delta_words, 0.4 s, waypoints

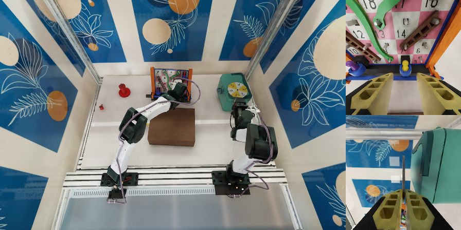R 374 787 565, 12 -3 99, 1 100 3, 4. L 16 853 650, 6 63 77, 100 0 -8, 44. Camera 973, -1 87 50, 100 1 0

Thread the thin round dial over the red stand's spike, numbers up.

R up 8 tipaway 2 close 4 L left 2 up 14 near 6 tipaway 1 tipright 2 open 1
